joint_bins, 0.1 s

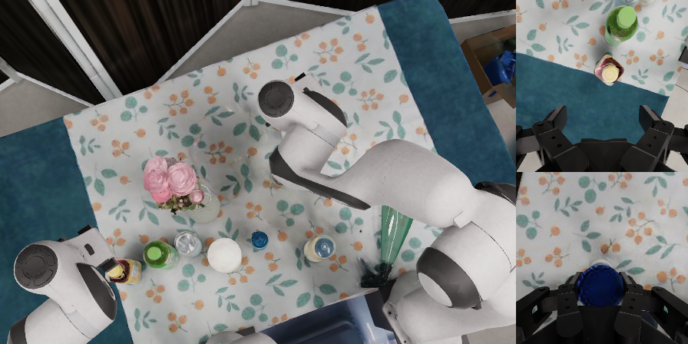R joints 1 6 23 -130 -22 133 65, 497 -75 175, 9 -21 -97, -95 -32 -2, 44. L joints 13 -39 20 -151 15 114 49, 288 454 300, 1 2 -100, -95 -32 -1, 85. Camera 156 137 1591, 17 -6 -98, -30 -95 1

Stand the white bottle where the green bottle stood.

131 129 130 133 128 123 132 13 128 128 128 128 128 128 128 255
